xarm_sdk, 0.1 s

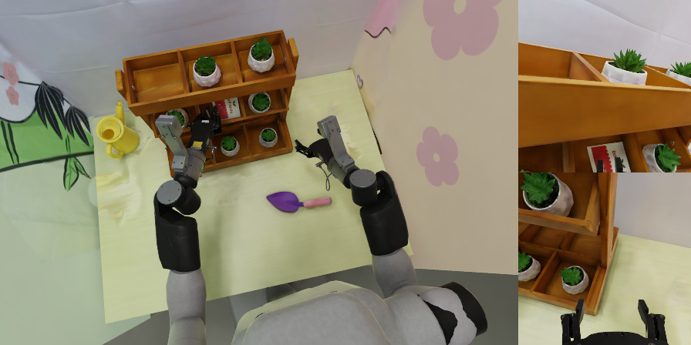R 467 -215 151, 81 13 -58, 16 -99 0, 70. L 585 43 266, 84 -50 -20, -45 -86 24, 16. Camera 182 39 993, 26 -9 -96, -31 -95 0
right.set_servo_cartesian([467.0, -215.0, 151.3, -179.5, -54.8, 8.8])
right.set_gripper_position(850)
left.set_servo_cartesian([584.9, 43.2, 265.9, 129.7, -71.7, 20.9])
left.set_gripper_position(189)

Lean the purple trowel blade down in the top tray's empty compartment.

left.set_servo_cartesian([574.9, 49.1, 268.1, 131.0, -71.7, 19.9])
left.set_gripper_position(193)
